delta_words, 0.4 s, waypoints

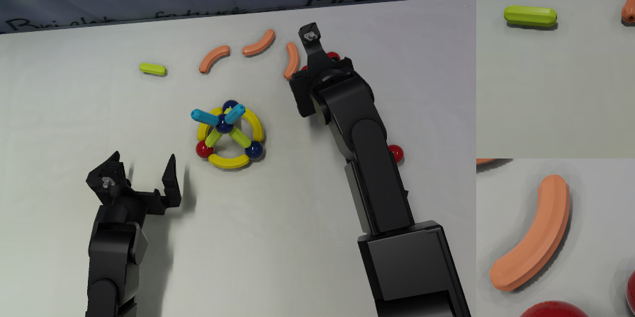R 44 700 322, -23 76 61, 93 -2 36, 34. L -250 687 173, 7 38 92, 100 1 -8, 99. Camera 752, -12 96 24, 99 12 0

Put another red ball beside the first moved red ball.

R right 56 up 1 near 103 tipaway 3 cw 12 tipleft 1 close 14 L left 2 up 1
